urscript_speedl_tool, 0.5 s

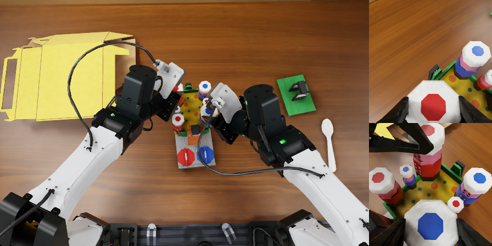R 67 742 271, -60 64 48, 63 0 78, 44. L -31 744 333, 47 65 60, 79 0 -62, 44. Camera 917, 0 95 31, 100 0 0

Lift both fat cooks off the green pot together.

speedl(in_tool([0.039, 0.004, -0.023, -0.03, 0.08, -0.03]), a=5) # right
rq_move(166) # right
speedl(in_tool([0.041, -0.003, -0.025, 0.02, 0.09, 0.02]), a=5) # left
rq_move(167) # left
